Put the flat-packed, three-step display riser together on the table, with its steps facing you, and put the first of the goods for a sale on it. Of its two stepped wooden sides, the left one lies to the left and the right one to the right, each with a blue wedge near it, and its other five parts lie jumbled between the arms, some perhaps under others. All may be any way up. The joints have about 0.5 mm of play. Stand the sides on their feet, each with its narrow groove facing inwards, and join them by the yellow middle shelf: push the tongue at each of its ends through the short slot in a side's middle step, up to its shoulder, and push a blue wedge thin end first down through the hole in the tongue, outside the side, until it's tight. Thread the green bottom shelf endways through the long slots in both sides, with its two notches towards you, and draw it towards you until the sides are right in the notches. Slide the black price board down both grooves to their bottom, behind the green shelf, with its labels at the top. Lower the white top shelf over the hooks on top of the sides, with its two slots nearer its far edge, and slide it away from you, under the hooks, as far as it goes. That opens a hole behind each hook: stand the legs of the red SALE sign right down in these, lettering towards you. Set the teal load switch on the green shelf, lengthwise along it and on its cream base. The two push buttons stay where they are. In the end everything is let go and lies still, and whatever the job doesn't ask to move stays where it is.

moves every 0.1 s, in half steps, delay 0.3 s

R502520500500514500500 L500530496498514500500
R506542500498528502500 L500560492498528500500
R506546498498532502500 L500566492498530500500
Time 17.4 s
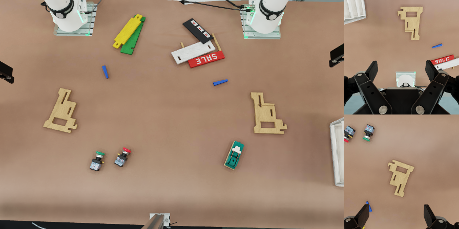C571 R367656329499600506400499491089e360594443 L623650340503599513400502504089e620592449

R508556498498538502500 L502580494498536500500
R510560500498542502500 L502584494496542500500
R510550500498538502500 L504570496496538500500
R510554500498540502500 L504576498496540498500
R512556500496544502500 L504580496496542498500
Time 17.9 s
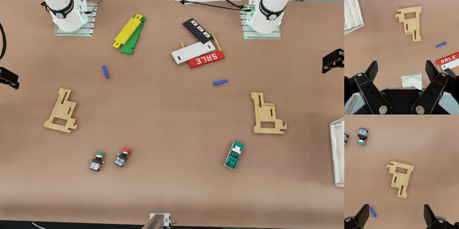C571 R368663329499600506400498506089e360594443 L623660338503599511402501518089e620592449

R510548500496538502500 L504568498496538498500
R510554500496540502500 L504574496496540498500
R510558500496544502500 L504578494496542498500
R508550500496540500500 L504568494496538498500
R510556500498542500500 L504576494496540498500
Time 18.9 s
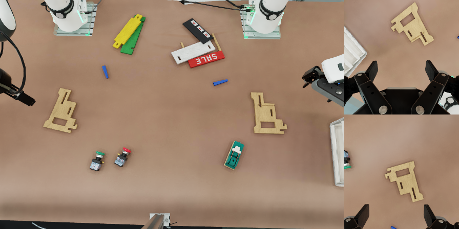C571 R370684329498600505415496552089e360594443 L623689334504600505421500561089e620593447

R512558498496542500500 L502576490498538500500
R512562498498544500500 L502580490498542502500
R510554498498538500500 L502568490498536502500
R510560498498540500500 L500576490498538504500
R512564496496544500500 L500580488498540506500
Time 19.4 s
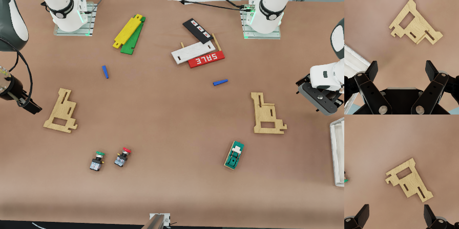C571 R372695329498600504429496571089e361595441 L623703333505600503438501578089e619594443

R510554498496540498500 L498568490498536506500
R512560498496542498500 L498576490498538506500
R512564498498544498500 L496582488498540508500
R512554498498540498500 L494570490498534508500
R514562498498542498500 L494576488500536508500
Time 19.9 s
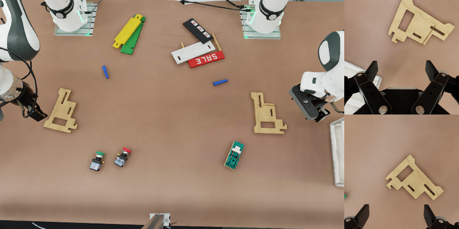C571 R373707328498600503448496586089e362597437 L624717331505600502459501591089e618597437

R514566496496546498500 L496582488500538508500
R514556498496540498500 L494568488498534508500
R514562498498542496500 L496576486498536508500
R516568498498544496500 L496582486498540508500
R514558498498540496500 L496570486500534506500
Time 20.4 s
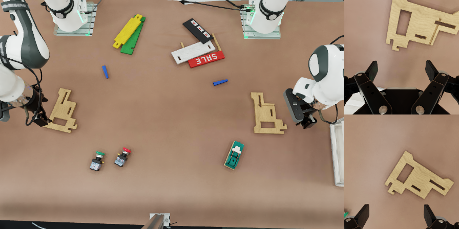C571 R374718328498600502471497596089e363599433 L624732329503600501482500598089e617601429

R514564498498542496500 L496546490500522506500
R514562496498542496500 L494522488500510504500
R514560496496540498500 L494502488498504504500
R512542496498530498500 L494492488498502504500
R512536498498526498500 L496492490
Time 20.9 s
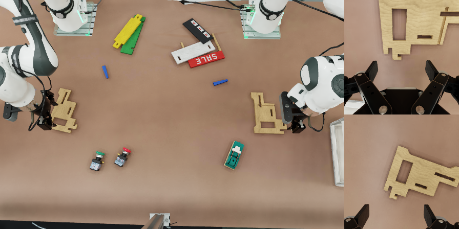C571 R375730328498600502494498600089e364602429 L624745329502600501502499600089e618606422

R510528498498524496500 L496494492
R508524498498522496500 L496496496
R508524498498520496500 L498498498
R508522498498520498500
R508522498498518498500
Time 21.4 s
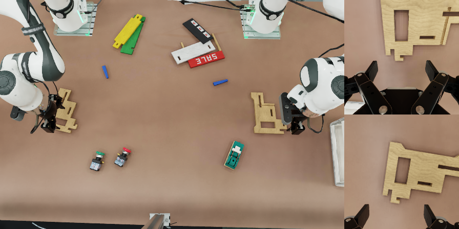C571 R377739328499600502509499600089e365605425 L624745327501600500503500600089e618607421

R508520500498518498500
R508520500498518498500
R508514500498514498500
R506510500498512496500
R506504500498508496500
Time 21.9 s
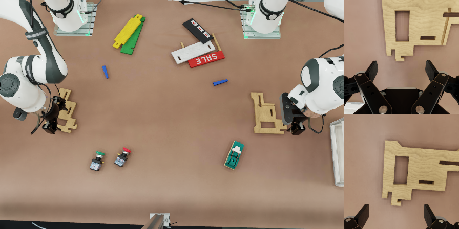C571 R377743328499600501518499598089e366606423 L624745327500600500503500600089e618607421

R504500500498508498500
R504500500498506498500
R504500500498506498500
R504500500
hold
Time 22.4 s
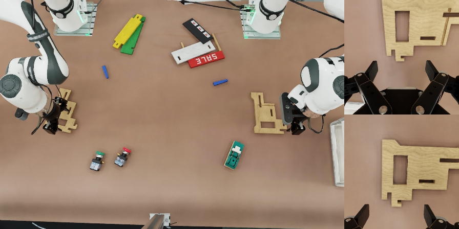C571 R377744327499600501521499598089e367607422 L624745327500600500503500600089e618607421

hold
hold
hold
hold
R502520500 L500522500
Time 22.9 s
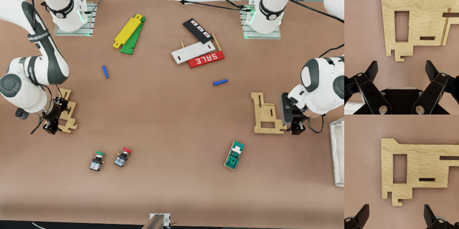C571 R378745327500600500523500597089e367607422 L624745327500600500503500600089e618607421

R502544500 L500546500
R502562498 L502564500
R502570496 L502574496
R502566494 L502570494
R504554492 L502560492
R506540488 L502546490
R506530486 L502534488
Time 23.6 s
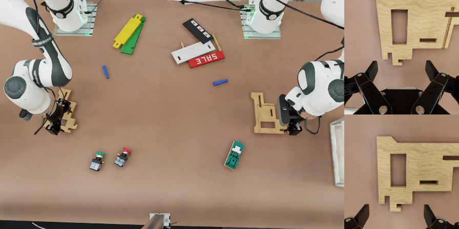C571 R378750328500600500524500597089e368609420 L624750328500600502503498600089e618609418

R506520486 L502524488
R508520484 L502522488
R508522484 L502522490
R508520484 L500520490
R508520482 L500520490
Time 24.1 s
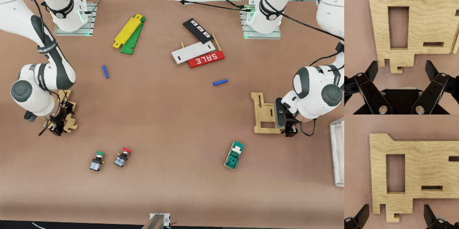C571 R377758329499600500524500597089e369612416 L624759329500600502503498600089e618613414

R508518482 L500520490
R508516482 L500518490
R508514484 L502516490
R508512484 L502514490
R508510484 L502512490
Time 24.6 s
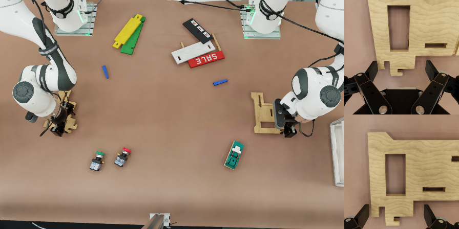C571 R377760329499600500524500597089e369614415 L624761328500600502503498600089e618614413

R508508484 L500510492
R508508484 L500508492
R508508484 L500508492
R508508486 L500508494
R506506492 L502506496
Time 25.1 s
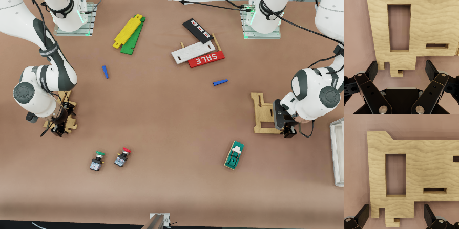C571 R377761329499600500525500597089e369614414 L624762328500600502503498600089e618615412

R504504496 L500504498
hold
R500496504
R498494504
R498494504
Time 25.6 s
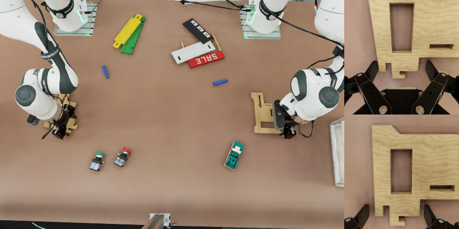C571 R378762326499600499524501597089e369616413 L624763327500600500503500600089e618615412

R498496504
R498496504
R498496504
R500496504
R500496504
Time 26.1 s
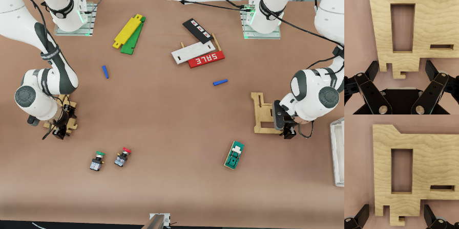C571 R379762326500600500523500597089e369616413 L624763327500600500503500600089e618615411

R500496504
R500496504
R500496504
R500496504
R500496504
R500496504
R498498504
R498500504
R498500504
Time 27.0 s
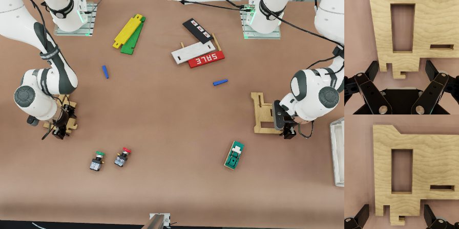C571 R378762326500600500523500597089e369616413 L624763327500600500503500600089e618615411

R498500504
hold
hold
hold
hold
hold
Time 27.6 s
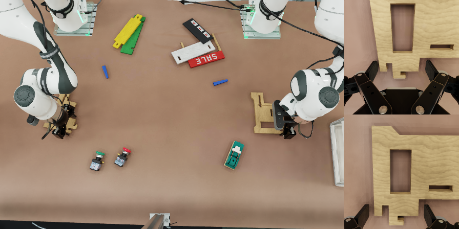C571 R378762327500600500523500597089e369616413 L624763327500600500503500600089e618615411

hold
R500502498500500500460 L500498502500500500460
R500502498500500500460 L500498502500500500460
R500502498500500500460 L500498502500500500460
R500502498500500500460 L500498502500500500460
R500502498500500500460 L500498502500500500460
R500502498500500500460 L500498502500500500460
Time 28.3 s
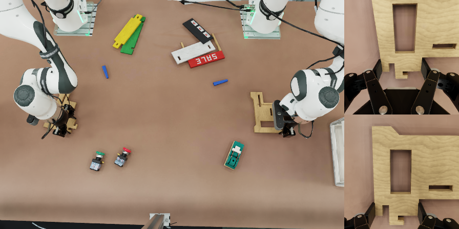C571 R378762327500600500523500597070e369615413 L624763327500600500503500600072e618615411

L500498502500500500460
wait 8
R502456500 L498456502
R506410500500500496490 L498412504502498500490
R524386506498496488490 L488402510508490502490
R538374514496494478490 L480408516514482502490
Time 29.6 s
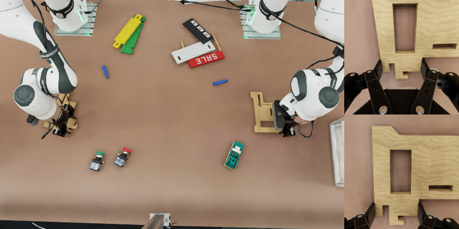C571 R378761327500600500523500597070e369615414 L624763327500600500503500600071e618615412

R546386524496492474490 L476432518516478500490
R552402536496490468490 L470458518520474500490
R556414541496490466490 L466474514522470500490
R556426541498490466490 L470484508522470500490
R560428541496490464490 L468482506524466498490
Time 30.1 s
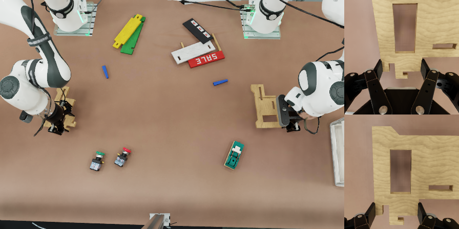C571 R383747325509600498521500598070e367608420 L621749330498600506498493600071e618609419

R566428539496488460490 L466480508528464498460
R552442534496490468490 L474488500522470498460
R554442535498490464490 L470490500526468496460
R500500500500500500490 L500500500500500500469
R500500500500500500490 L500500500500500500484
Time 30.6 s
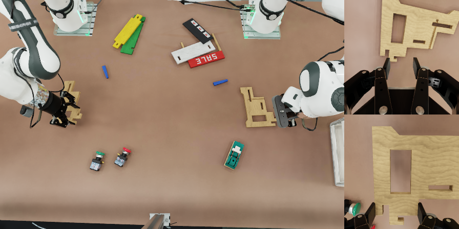C571 R396733330535594496514499599070e362602428 L613742337493597523479476595039e616608420

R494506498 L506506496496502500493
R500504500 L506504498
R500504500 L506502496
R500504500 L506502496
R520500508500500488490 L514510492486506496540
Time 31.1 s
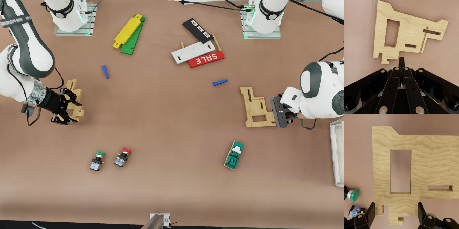C571 R399730331542591495512500599070e361600430 L610739339491596528475471592000e616608419

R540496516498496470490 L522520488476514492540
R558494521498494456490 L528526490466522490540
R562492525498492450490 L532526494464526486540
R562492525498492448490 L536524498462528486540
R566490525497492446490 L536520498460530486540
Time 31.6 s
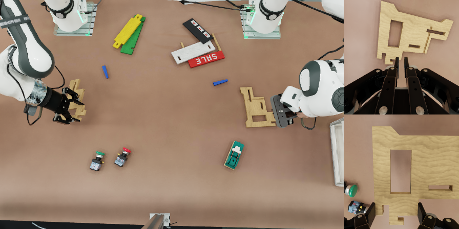C571 R403729332549587495511500599070e360601430 L610741337492597522477477595019e616607421

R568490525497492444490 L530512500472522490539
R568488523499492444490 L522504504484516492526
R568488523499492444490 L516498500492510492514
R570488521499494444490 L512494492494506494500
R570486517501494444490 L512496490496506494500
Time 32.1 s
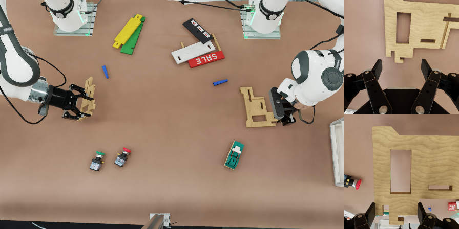C571 R413727337573568496506499600070e357602427 L614746336497600502489498599075e616603425

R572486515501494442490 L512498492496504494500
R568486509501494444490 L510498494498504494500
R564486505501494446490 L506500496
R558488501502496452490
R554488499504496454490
